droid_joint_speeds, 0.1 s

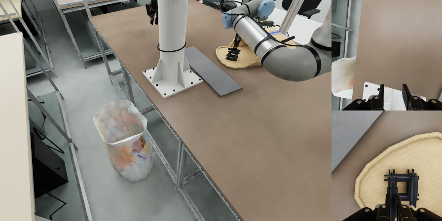R joints 30 -46 93 -96 109 -56, 407 -66 90, 0 0 -100, 82 58 0, 12. L joints 9 -95 -152 -69 -95 165, 9 245 235, -26 2 -97, 96 12 -25, 33. Camera -474 -682 634, 34 57 -75, 85 -52 -2

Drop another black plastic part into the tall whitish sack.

[0.00, 0.01, -0.01, 0.00, 0.00, 0.00, 1.00, 0.00, 0.00, 0.00, 0.00, 0.00, 0.00, 0.63]
